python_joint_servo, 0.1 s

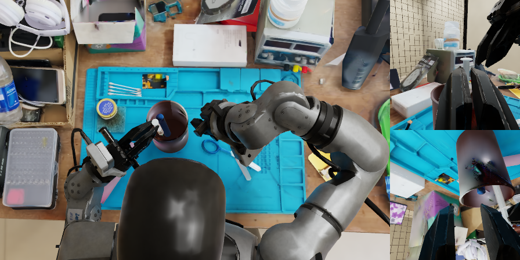R joints -83 -51 44 -21 -37 -66 56, 238 -2 151, 29 48 -83, -81 58 5, 25. L joints 18 17 3 -26 -30 -16 -49, 214 80 144, 62 -69 37, -75 -66 1, 6. Camera 0 -13 955, 26 2 -97, 8 -100 0
right.servo_j([-1.445, -0.894, 0.777, -0.358, -0.649, -1.151, 0.970])
right.gripper.move(0.025)
left.servo_j([0.308, 0.292, 0.050, -0.448, -0.529, -0.287, -0.847])
left.gripper.move(0.006)

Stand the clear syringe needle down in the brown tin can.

left.servo_j([0.297, 0.270, 0.038, -0.397, -0.517, -0.324, -0.870])
left.gripper.move(0.002)
